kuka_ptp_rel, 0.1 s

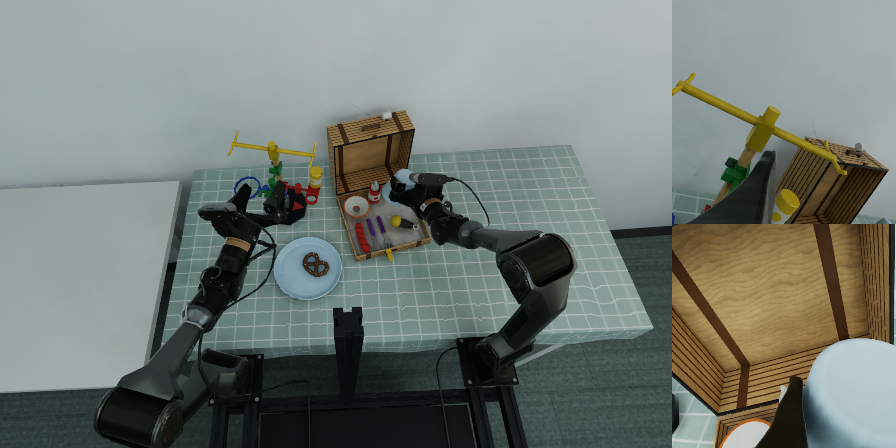R joints 22 98 -42 11 -30 8, 430 -152 153, 91 23 -34, 11 -94 -33, 61. L joints -17 60 -28 3 -31 -33, 319 187 318, 94 -33 8, -33 -83 46, 91. Camera -155 49 981, 50 -1 -87, -7 -100 -2

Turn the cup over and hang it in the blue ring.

R: PTP_REL {A1 0.76, A2 -1.66, A3 0.05, A4 0.08, A5 1.26, A6 4.11}
R: GRIP(20.4)
L: PTP_REL {A1 -0.28, A2 2.07, A3 -1.29, A4 -0.62, A5 -1.94, A6 -3.30}
L: GRIP(92.8)
